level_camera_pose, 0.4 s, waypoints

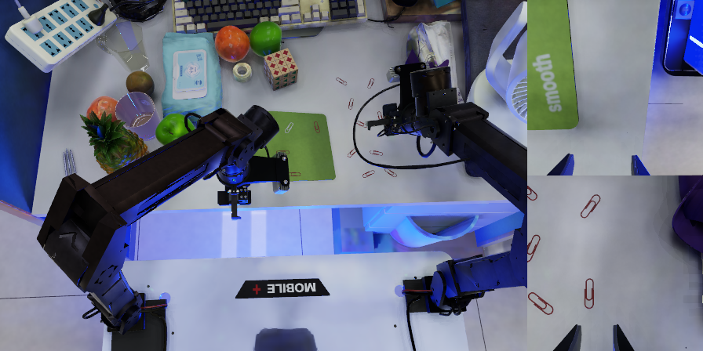R 268 814 403, -9 86 50, 99 1 16, 21. L -63 826 254, -2 100 -1, 3 -1 -100, 38. Camera 871, -1 95 32, 100 1 0
R567704351491586550599501516021 L484706314498600499503499400038

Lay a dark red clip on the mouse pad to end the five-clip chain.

R565707353496597523599500517020 L473703304499600500503500400054
